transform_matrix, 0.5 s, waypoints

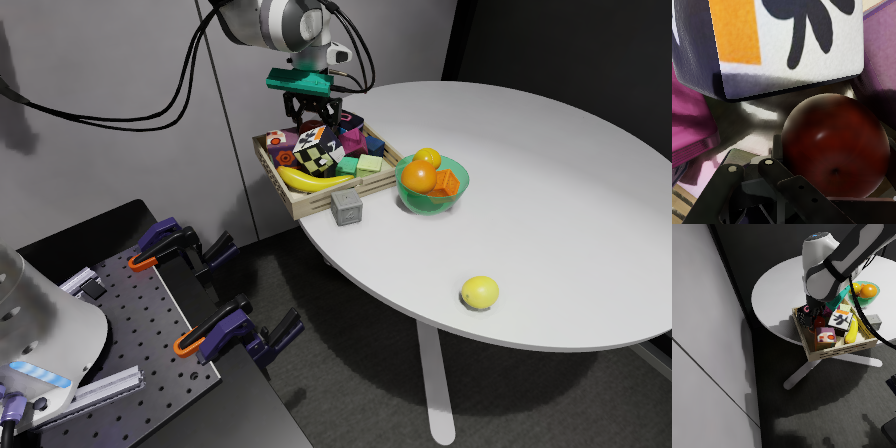R 610 226 61, -2 -1 -100, -50 86 0, 72. Camera 168 -380 504, 45 53 -72, 76 -65 0
matrix: -0.865 -0.502 -0.019 0.610 -0.502 0.865 -0.006 0.226 0.019 0.004 -1.000 0.061; gripper: 0.072

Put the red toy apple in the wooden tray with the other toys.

matrix: -0.866 -0.500 -0.004 0.614 -0.500 0.866 -0.002 0.227 0.004 0.000 -1.000 0.048; gripper: 0.032
